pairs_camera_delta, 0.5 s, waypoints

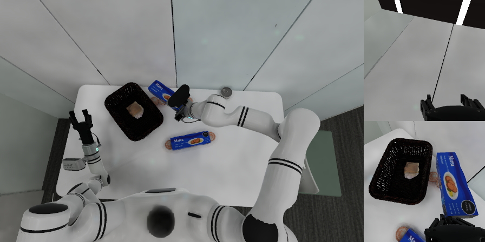R -14 -40 826, -35 -1 94, 65 -73 23, 1. L -426 -32 729, -16 -95 -27, 94 -6 -35, 62. Camera 958, -1 -28 -96

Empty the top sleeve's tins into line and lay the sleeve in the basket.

R: position x=-151 y=+38 z=+0 rotation rx=+1.3 ry=+1.0 rz=+8.5 grip=-1
